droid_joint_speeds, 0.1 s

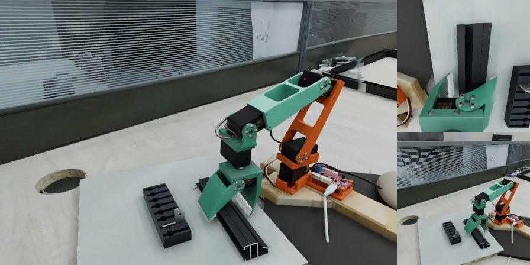R joints -38 -28 44 69 4, 82 71 26, 1 -2 -100, 83 56 0, 50. Camera 53 400 298, 21 -88 -42, -97 -23 -1

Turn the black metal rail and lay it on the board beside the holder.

[-0.02, 0.07, -0.08, 0.04, -0.01, 0.88]
